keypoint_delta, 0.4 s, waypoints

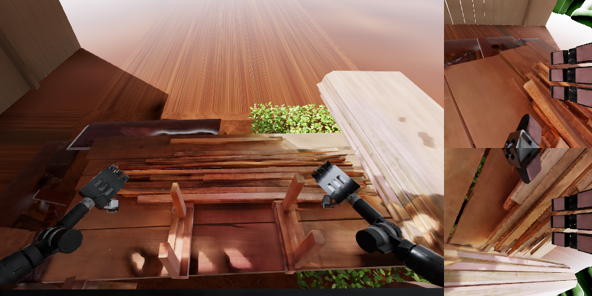R 495 859 541, -51 81 29, 39 -8 92, 70, tips -29 90 162, -16 162 187, -20 187 165, -19 205 135. L -504 863 521, 48 84 25, 39 5 -92, 69, tips -27 -96 159, -15 -169 179, -23 -191 154, -22 -209 125. Base. Camera 989, 0 73 69, 100 0 0

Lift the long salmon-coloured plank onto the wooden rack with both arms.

R500500500501500504498500496t500500500i500499500m499499500r500500500 L500501500499500504502500495t499501501i500501500m501499500r500499500 B518509497
